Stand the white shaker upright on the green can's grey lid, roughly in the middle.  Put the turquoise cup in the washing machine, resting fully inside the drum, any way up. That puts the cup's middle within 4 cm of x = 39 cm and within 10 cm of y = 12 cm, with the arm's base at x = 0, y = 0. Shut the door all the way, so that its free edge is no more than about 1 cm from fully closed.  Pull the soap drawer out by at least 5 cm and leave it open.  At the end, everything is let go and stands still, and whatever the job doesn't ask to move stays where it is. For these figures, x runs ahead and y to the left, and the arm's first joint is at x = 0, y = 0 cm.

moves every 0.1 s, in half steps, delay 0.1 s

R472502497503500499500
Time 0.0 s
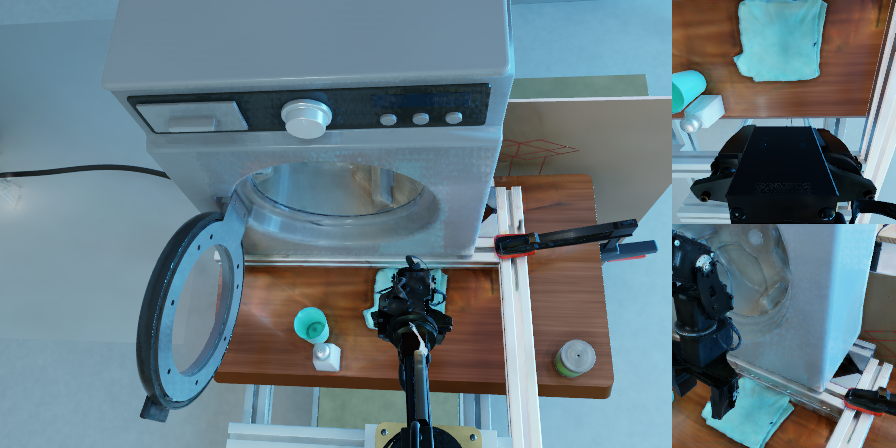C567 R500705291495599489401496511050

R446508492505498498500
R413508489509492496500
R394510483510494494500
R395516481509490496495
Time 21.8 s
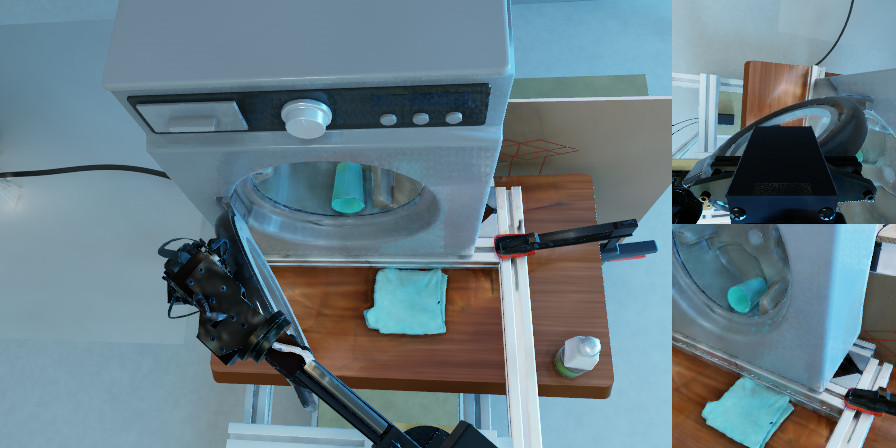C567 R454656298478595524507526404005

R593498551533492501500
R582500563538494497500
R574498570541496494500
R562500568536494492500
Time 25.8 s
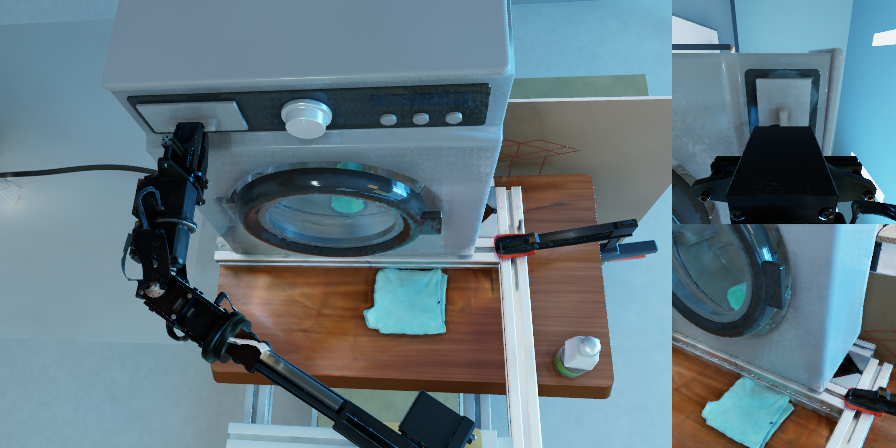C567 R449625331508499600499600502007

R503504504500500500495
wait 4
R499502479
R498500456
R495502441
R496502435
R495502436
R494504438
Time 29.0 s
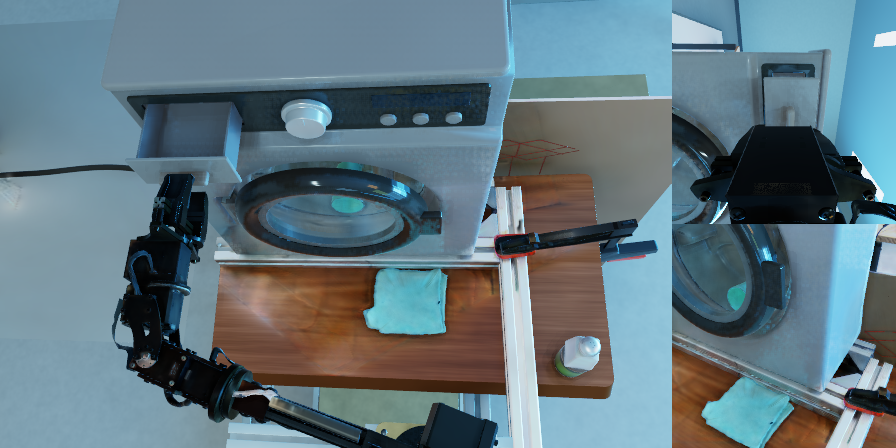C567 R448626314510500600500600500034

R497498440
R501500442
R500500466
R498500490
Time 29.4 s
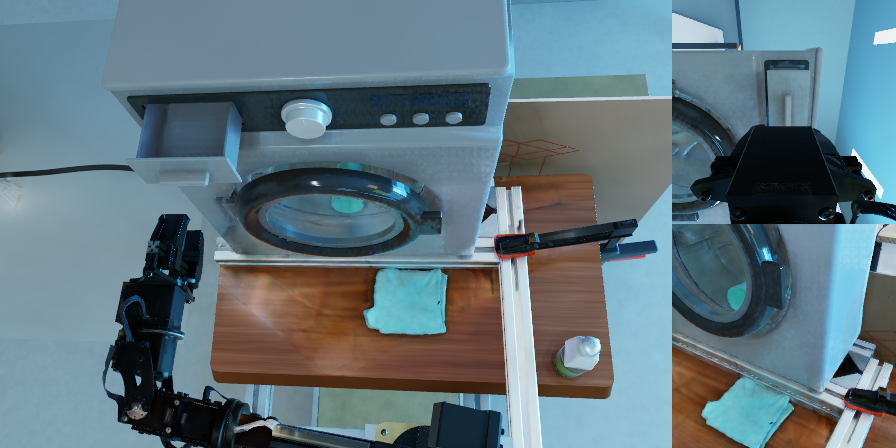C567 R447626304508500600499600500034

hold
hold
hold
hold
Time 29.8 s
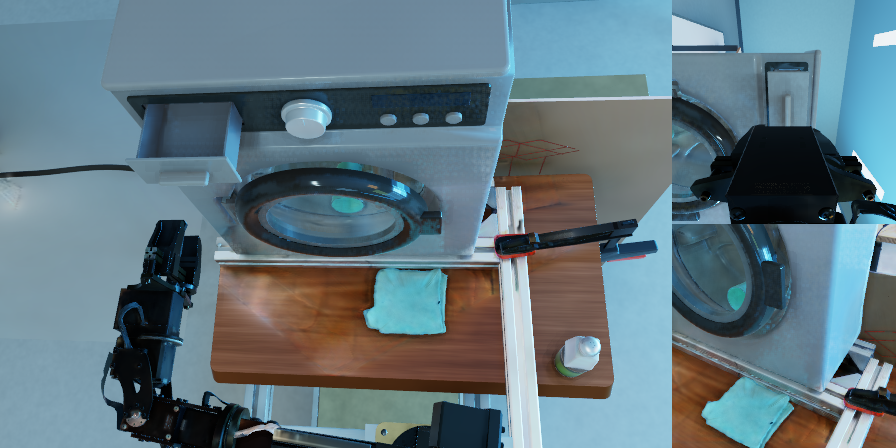C567 R447626304508500600499600500034

hold
hold
hold
hold
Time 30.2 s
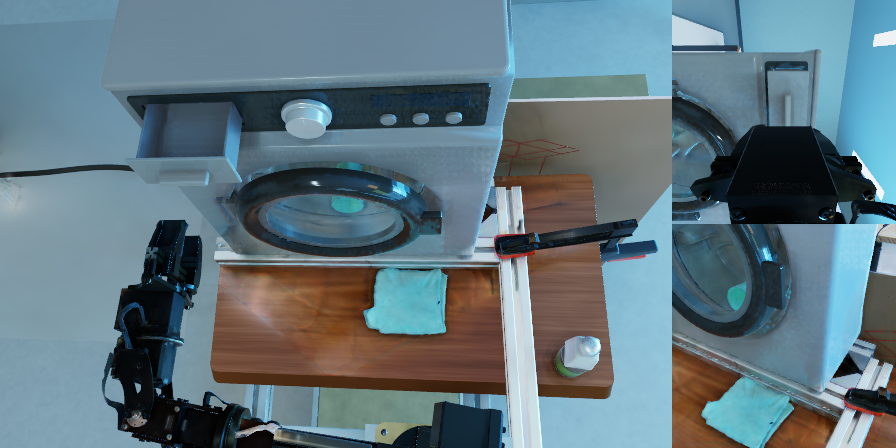C567 R448626304508500600499600500034

hold
hold
hold
hold
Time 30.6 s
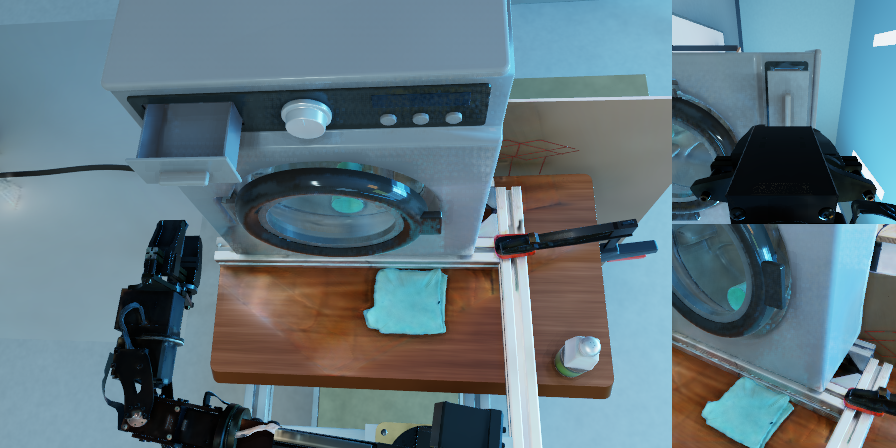C567 R448626304508500600499600500034

done
